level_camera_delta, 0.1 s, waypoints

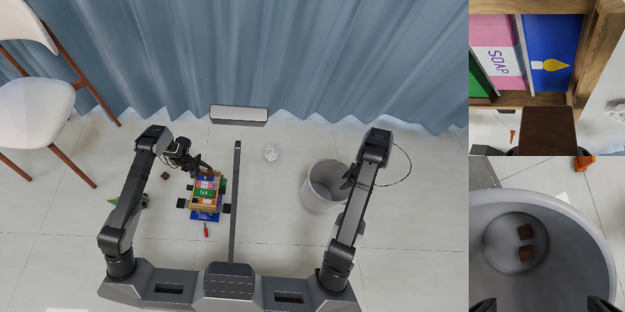R 504 998 430, -27 96 -8, -44 -19 -88, 65. L -105 1072 514, 77 63 -9, 10 2 99, 36. Camera 1284, 2 87 49, 100 -2 0

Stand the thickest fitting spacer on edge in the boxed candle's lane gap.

R500500499500500500499 L508503498500501498464
